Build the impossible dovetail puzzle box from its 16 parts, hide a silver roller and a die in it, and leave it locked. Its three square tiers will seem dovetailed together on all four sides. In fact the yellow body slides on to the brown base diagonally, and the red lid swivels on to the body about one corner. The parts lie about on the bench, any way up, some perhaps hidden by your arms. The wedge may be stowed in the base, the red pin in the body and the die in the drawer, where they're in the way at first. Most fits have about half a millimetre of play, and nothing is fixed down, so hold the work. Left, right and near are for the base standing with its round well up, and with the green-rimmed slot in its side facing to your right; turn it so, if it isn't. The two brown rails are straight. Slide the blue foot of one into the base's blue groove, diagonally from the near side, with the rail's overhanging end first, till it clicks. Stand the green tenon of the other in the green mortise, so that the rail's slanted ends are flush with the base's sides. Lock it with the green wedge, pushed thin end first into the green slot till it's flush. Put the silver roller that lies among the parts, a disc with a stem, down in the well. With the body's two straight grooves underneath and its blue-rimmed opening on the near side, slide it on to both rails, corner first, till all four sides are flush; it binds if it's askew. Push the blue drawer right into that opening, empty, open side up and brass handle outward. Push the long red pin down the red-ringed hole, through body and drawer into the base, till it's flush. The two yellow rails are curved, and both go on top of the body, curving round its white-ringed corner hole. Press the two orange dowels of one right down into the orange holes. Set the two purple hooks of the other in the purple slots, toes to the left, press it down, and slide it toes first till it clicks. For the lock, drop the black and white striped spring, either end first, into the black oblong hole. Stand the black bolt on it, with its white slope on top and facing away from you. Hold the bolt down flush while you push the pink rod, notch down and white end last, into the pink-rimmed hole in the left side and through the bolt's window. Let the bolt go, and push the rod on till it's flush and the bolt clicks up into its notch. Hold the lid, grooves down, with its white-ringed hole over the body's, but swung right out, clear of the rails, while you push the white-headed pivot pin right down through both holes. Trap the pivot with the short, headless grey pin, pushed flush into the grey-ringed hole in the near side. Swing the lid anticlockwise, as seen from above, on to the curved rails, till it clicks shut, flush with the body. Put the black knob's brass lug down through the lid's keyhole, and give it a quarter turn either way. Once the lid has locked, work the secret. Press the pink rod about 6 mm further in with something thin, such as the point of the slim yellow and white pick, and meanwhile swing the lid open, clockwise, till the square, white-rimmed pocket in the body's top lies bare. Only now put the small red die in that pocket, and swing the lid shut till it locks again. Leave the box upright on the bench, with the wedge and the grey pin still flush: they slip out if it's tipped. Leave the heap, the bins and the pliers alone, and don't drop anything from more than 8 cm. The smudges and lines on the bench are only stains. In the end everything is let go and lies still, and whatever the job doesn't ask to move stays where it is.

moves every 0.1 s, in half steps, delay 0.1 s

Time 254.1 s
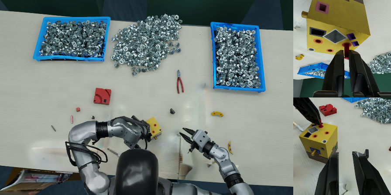C572 R536755298427534559563500578016e577716230 L502764307532587539423500564006e442722288

hold
L502500498498502500514
L500500498498500500510
L502500500500500500507
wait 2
